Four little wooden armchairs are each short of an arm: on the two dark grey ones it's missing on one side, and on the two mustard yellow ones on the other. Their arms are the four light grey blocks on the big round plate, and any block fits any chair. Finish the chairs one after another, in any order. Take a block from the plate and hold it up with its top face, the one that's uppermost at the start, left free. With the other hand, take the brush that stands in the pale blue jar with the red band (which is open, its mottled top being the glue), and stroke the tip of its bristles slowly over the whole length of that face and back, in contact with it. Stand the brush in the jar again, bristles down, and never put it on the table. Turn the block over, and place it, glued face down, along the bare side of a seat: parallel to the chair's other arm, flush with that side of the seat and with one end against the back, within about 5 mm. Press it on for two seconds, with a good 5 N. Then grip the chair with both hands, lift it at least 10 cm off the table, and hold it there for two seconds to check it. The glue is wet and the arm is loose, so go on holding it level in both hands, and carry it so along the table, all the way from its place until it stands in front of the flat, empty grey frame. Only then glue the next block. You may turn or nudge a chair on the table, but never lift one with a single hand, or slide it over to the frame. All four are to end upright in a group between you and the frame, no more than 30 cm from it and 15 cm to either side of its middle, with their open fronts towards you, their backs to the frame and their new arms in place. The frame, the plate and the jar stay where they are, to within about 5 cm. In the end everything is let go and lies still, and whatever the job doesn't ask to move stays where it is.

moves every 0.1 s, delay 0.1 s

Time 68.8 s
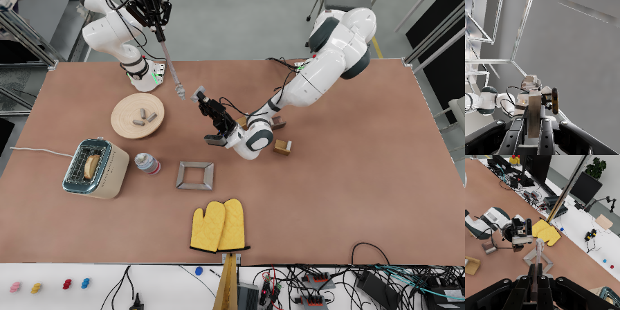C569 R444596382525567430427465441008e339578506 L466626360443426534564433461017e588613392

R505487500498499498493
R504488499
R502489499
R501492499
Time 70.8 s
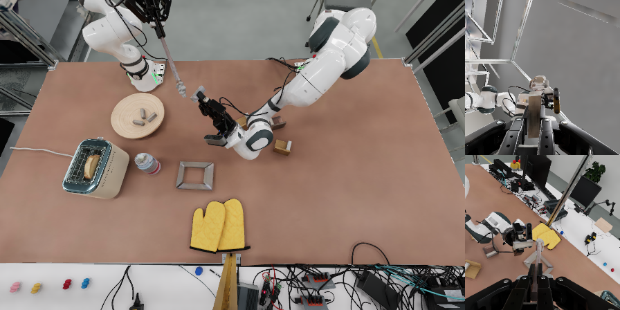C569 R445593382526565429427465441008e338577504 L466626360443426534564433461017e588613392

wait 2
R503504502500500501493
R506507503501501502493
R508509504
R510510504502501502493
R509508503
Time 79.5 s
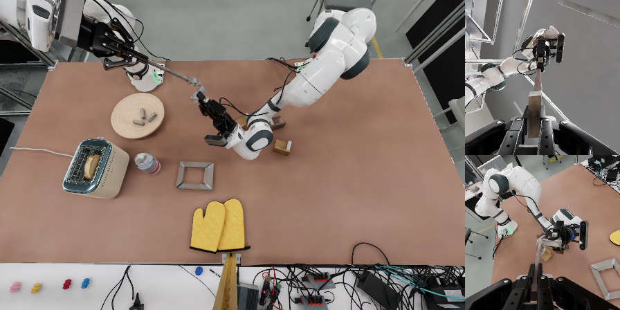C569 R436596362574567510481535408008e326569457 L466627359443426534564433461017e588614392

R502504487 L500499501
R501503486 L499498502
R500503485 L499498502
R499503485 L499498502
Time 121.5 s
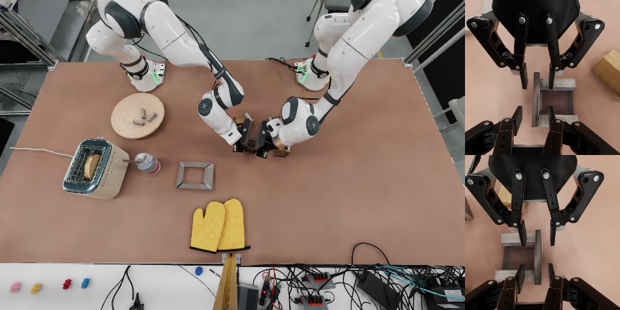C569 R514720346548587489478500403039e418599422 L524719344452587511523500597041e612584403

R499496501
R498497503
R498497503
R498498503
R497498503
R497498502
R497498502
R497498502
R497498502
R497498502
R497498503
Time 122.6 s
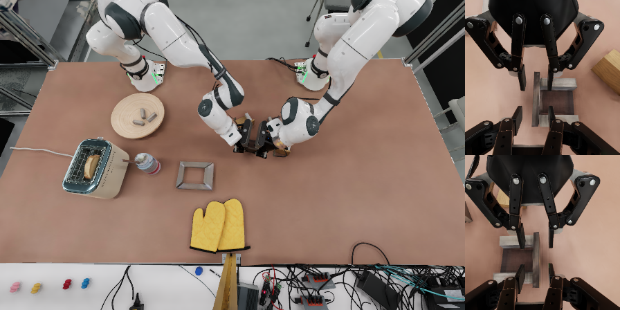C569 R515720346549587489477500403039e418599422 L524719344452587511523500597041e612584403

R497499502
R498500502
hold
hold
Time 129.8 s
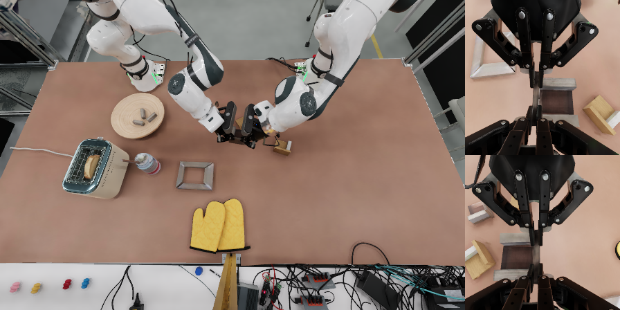C569 R495687344547588490482498402010e399577432 L506687343450586510518499598009e608575416

R461499497502497497491 L459500496499497498491
R467499497501497497491 L465500496499497499491
R463499496501497497491 L461500496499497499491
R460499496501497497491 L458500496498496499491
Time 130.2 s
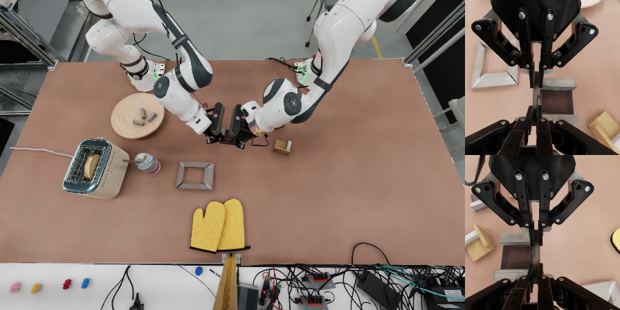C569 R484687343547588492485499401010e394574432 L495687343450586509515498599009e603579412

R466498496501497497491 L464500496498497498491
R462498496501497497491 L460499495498496499491
R460497495501497497491 L458499495498496499491
R467497496501498496491 L464499495498497499491
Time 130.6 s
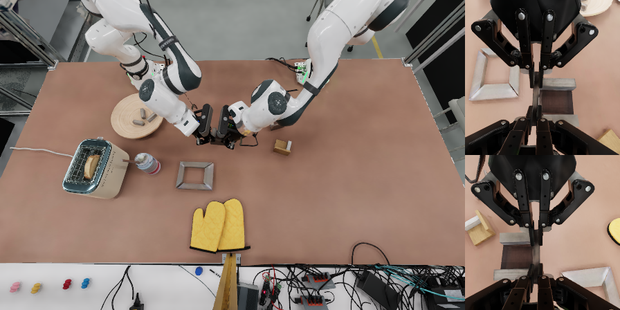C569 R472688343547588494488499401010e389571433 L484688342450586508512498599009e597583410

R463497495501498496491 L461499494498497499491
R460496494500498496491 L458499494498497499491
R467496495500498496491 L464499494498497499491
R463496495501498496491 L461498494498497499491
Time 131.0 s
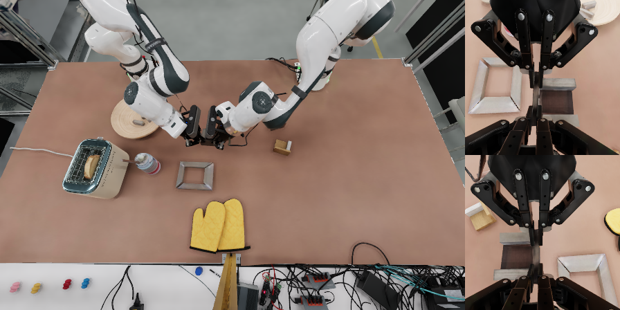C569 R461688342547588495491499400010e384569434 L472688342450586506509498600009e591588408

R461495495501498496491 L459498494498497499491
R468495495501498496491 L466498494498497499491
R464496494500498496491 L462499494498497499491
R461496494500498496491 L459500493499497498491
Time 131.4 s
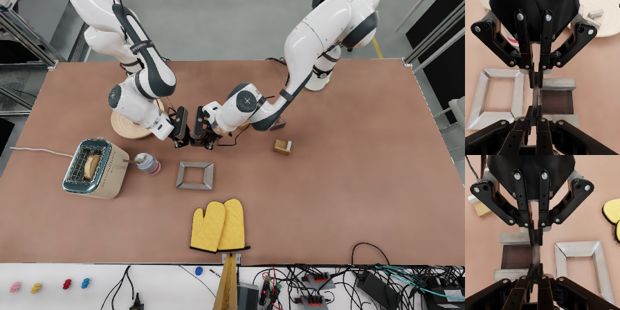C569 R450688341547588498495500400010e380568435 L461688341449586504506499600009e584594407

R469496494500498497491 L467500493499498498491
R468504494500498497491 L466508493499497499491
R469511493499498497491 L468516492498497499491
R478511494499499497491 L476515493498498499491
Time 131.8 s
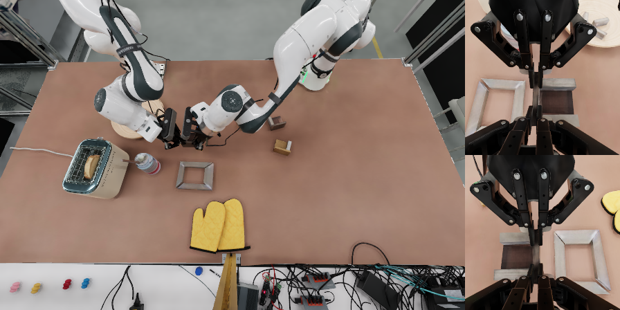C569 R439689341547588499497501400010e377567435 L450689341449586503504498600009e577601406

R486517494499499497491 L484521493
R495519494499500496491 L493524492
R501521492499500496491 L499525491498499498491
R504518491499500496491 L503522490498499498491
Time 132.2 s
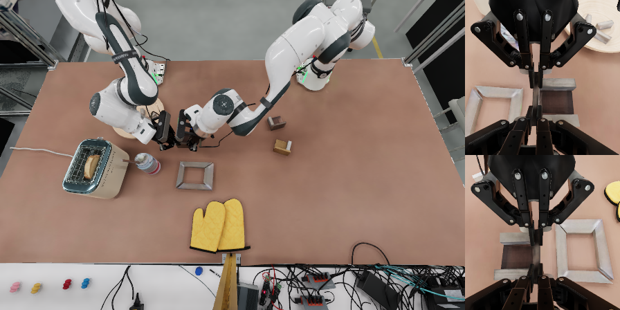C569 R433695341547588500498501400010e376567434 L444694342449586504503498600009e572608406

R505516490499500497491 L504520489497498498491
R506513489498500497491 L504517488497498498491
R506511488498500497491 L505515487496498498491
R507511488498500497491 L505515487496498498491
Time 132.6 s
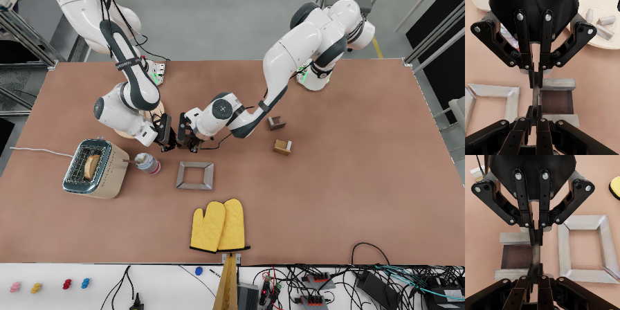C569 R432700342547588501498502400010e378569431 L444699343449586505503496600009e571611405

R507510488498500497491 L505515487496498499491
R507511488498500497491 L505515487496498499491
R507511487498500497491 L505515486496499499491
R507508487498501497491 L506512486496499499491
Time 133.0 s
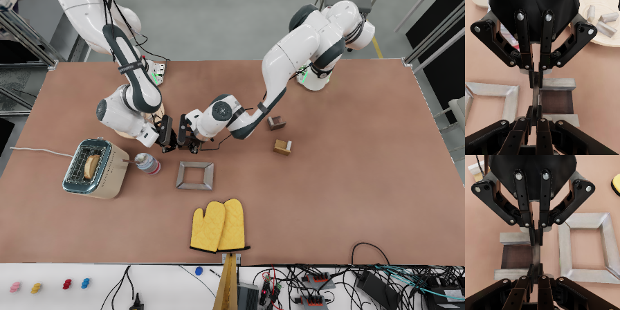C569 R432702342547588501499502400010e380570430 L443702343450586505503496600009e571613405

R507504487498501496491 L506508486496499499491
R507502487498501496491 L506506486496499499491
R507500487498500496491 L505504486496499499491
R507500487498500496491 L505504486496499499491
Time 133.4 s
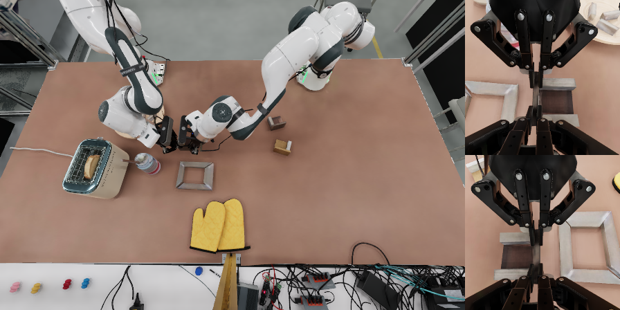C569 R432704342547588501498502400010e381570429 L444704343450586505503496600009e570614405

R507500488498500497491 L505504486496499499491
R506500490499501497491 L505504489496499499491
R505500493 L504504492
R504499497 L503503496
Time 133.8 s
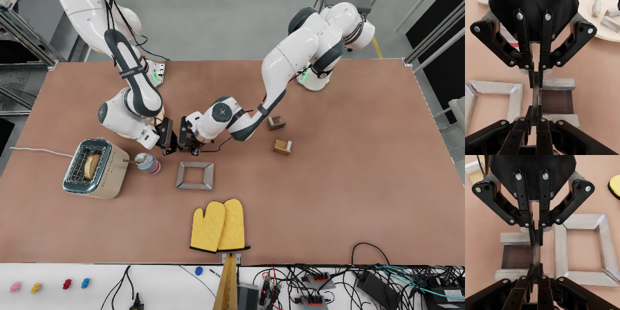C569 R433704340549587499499500400010e381571428 L444704340451587502503499600009e570614404

R503498499 L502502498
R502497501
R502496502
R502496503 L500501502
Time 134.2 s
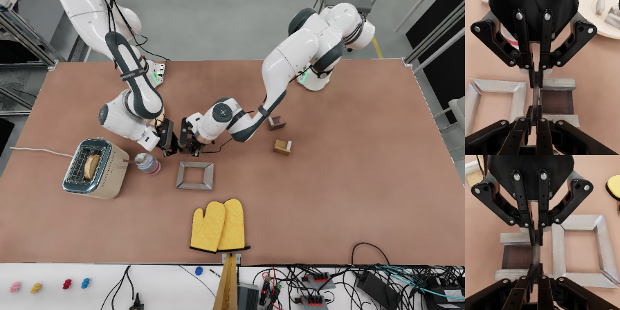C569 R434705338549587499498499400010e382572427 L445705339451587501502501600009e570614404

R502496503 L500501502
R501505503 L500508502
R501513503 L500516503501499499491
R500521503501500498491 L500524503
R499527503 L499529503501500498491
R498522502 L498524502
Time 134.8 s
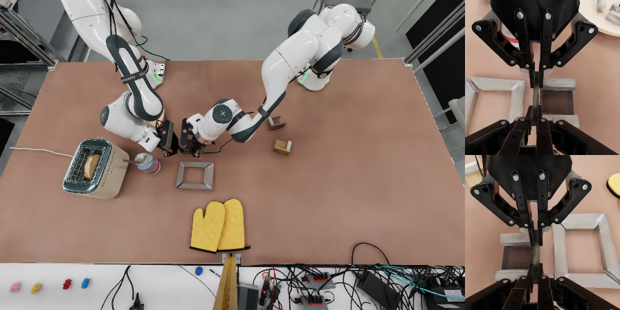C569 R434708339551586499497501400010e383573426 L445707339451587501502500600009e570616404

R498521500 L498522500
R498518498 L498518498500500498491
R498516498499498500491 L498516498
R497512498 L498513498
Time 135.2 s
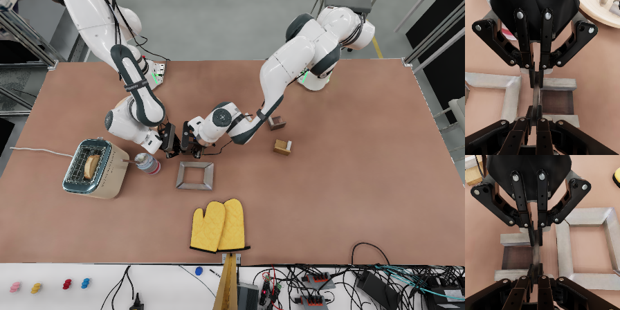C569 R434714340552586500497502400010e385575422 L445713340452588502502499600009e569619403

R497512498 L498511498
R497511498 L498511499
R498510499 L498510499
R498511499 L498510499
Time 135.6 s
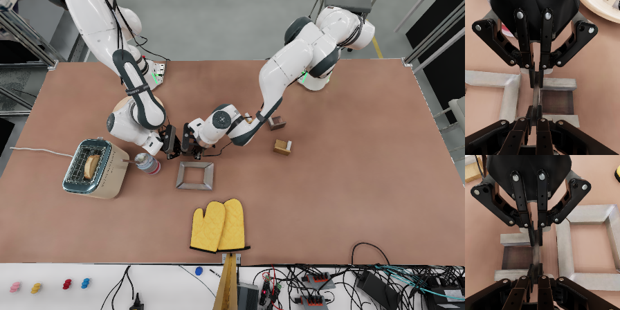C569 R434717340552585500497502400010e386577420 L445716340453588502502499600009e569621403

R497512499 L498511499
R497511499 L498510499
R497509499 L498507499
R497506498 L498505498
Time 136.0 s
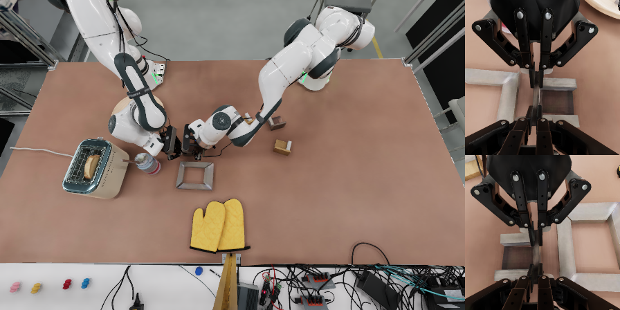C569 R434719340552585500497502400010e387578419 L445718340453588502502498600009e568622403

R497504498 L498503498
R497503499 L498502499
R497503499 L498502499
R497503499 L498502499
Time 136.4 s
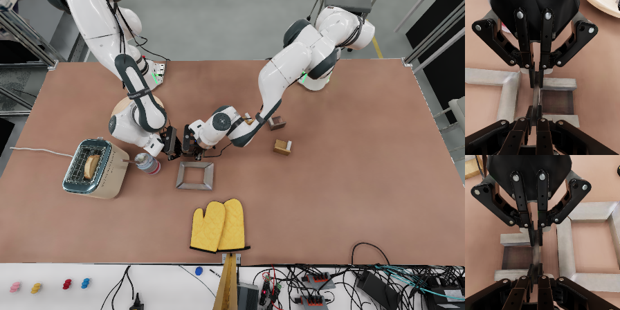C569 R434719339552585500497502400010e387578419 L445719340453588502502499600009e568623403

R498503500 L498502500
R498503501 L499502501
R499503501 L499502501
R499503501 L500502501
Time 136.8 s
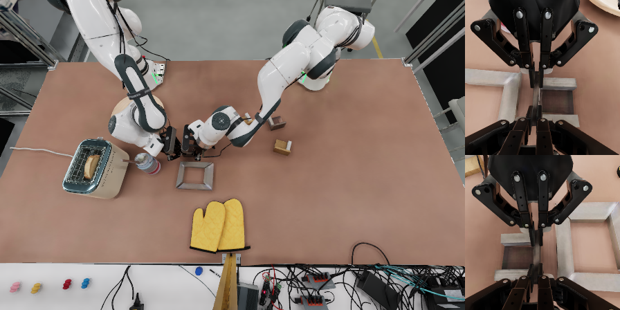C569 R434719339552586500498501400010e387578419 L445719339453588501502500600009e568623403

R499503501 L500504501
R499503502 L500507501
R499503502 L500507501
R499503502 L499507501
R499502501500500500517 L500504501500500499517
R499501501500500500517 L500502501500500499517
R499499501501500500535 L500501501500500499534
R498497499501501500525 L500499502501500500526
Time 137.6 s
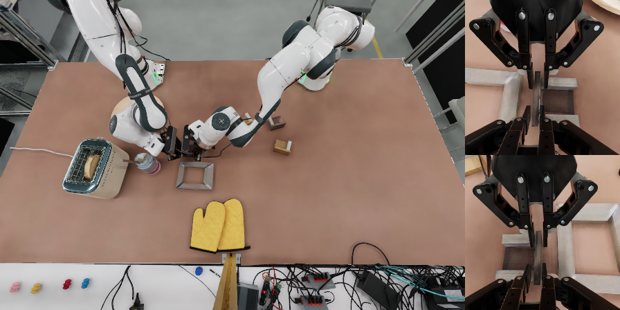C569 R435720340552586500500500400023e387578419 L445720339453588501501500600022e567624403

R492488496500502500518 L502490503501501500517
R489480495500502500507 L504482504501501500510
R485472495 L508474505
R482464495 L512467506
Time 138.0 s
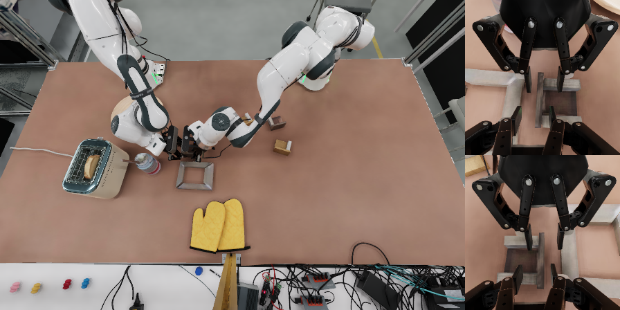C569 R435720340552585501500501400045e387578419 L444719338453588500501501600043e567624403

R482466497 L513472508
R484471500 L514479511503501498500
R486479504502502501500 L515489514504501497500
R487485506502502502500 L514494516504502497500
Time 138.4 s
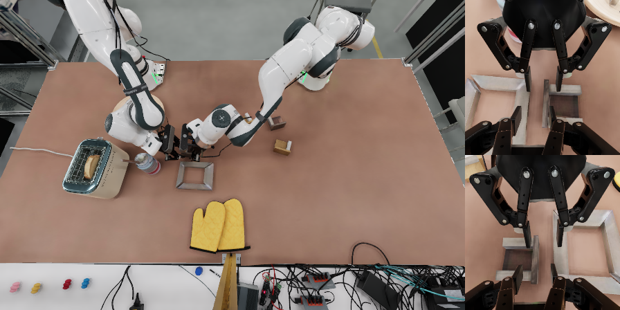C569 R434715338553585499500499400045e385576421 L444712336451587498500503600044e568621404

R487488506502502502500 L514496516504502497500
R487488505502502502500 L514495515504502497500
R489488504502502502500 L513495514504502497500
R492489503 L511498514504502497500
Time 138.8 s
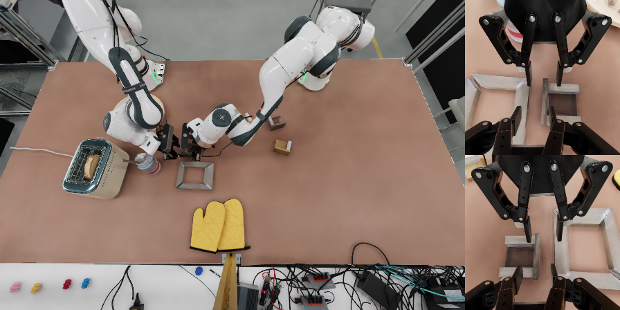C569 R432713338552585500499500400045e384575422 L445711336452588498500502600044e569619403

R497493503 L508503513503502498500
R500498502 L505508511
R501502501 L501510508
R501504499 L499508503
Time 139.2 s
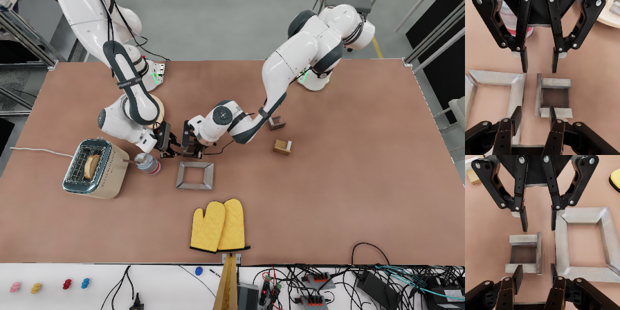C569 R430710340552585500498501400045e382573424 L448710339454589502502499600044e571615404

R501504498 L497503499
R500504496 L496500496
R499504496 L495499495
R499504496 L495499496
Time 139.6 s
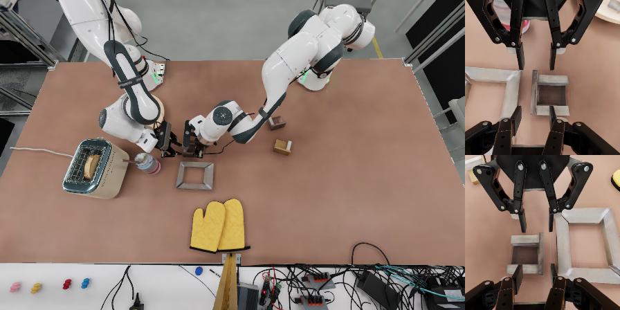C569 R431710340552586500498501400045e382573424 L448711340455589502502499600044e571615404

R500504496 L496500497
R500504496 L496500498
R501504497 L497501498
R501503496 L497501498
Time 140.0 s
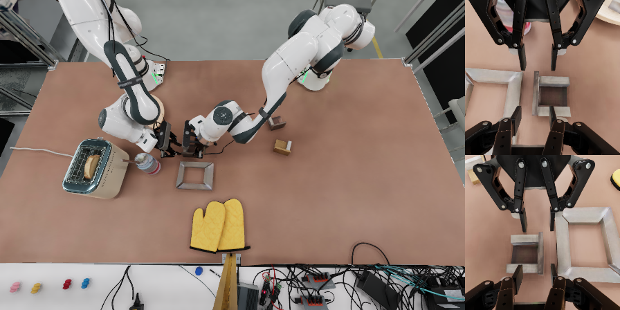C569 R430710340552586500498501400045e382573424 L448711340454589502502499600044e571615403

R501502496 L497501498
R501501496 L497501498
R501500497 L498501499
R501500498
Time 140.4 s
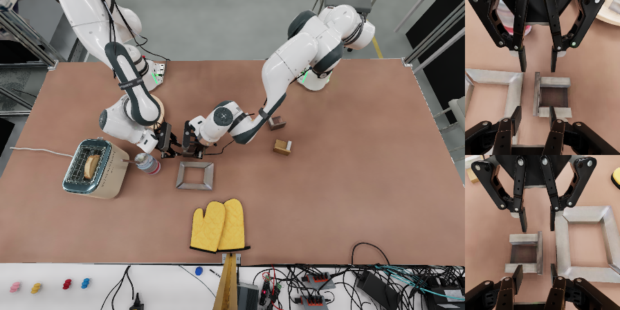C569 R431711340551586500498501400045e383574424 L448711339454589502502499600044e571616403

hold
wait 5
R498494501 L504488501
R496488501 L508475501
R494481501 L512461502503500501500
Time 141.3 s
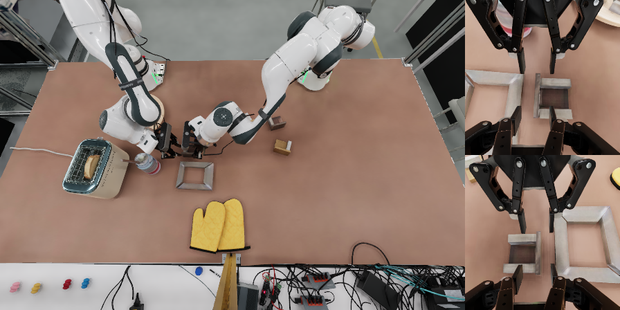C569 R431711339551586500499501400045e383574423 L447711339453588502502499600044e571616403

R492475501 L518451504505500501500
R492469503 L523448506508500501500
R488460508500500499500 L527450511514501503500
R485454514501500500500 L527454515519502505500
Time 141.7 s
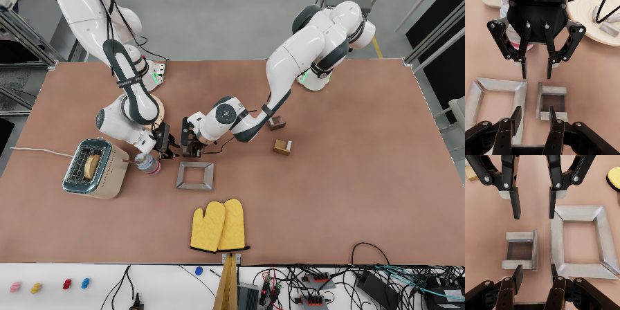C569 R428708337549587499499500400045e381573425 L447697338449586505501495600044e574611403

R479457526501499504500 L525461517523502507500
R476463537500499508500 L522468517524502508500
R476474546500498510507 L518473516525502508500
R478484549499498512507 L514474516525502508500
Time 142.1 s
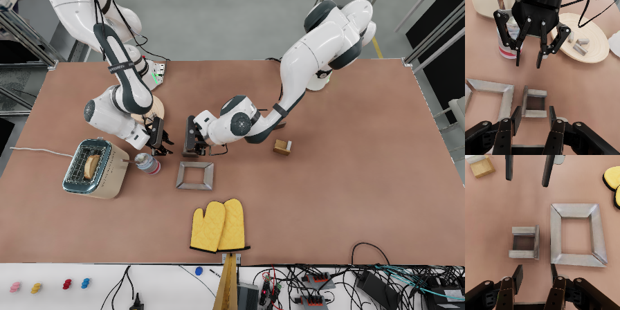C569 R423699339542591500500499400045e376568431 L452685341442578525504473596044e582607399

R478491550499498512509 L509474514525501509500
R478495548499498513500 L506475512525501510500
R478496547499498512506 L505476511526501511500
R478496545498498512500 L505477510526501511500
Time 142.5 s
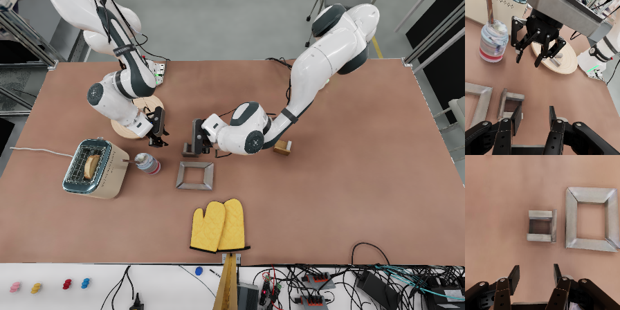C569 R416698349527596500504499400054e370564440 L456676345436563543509450586044e587609394

R479496545498498512506 L505477510526501511500
R479496545498498512500 L505476510526501511500
R479495545498498512506 L505475510527501510500
R477495544498498513500 L506474511527501510500
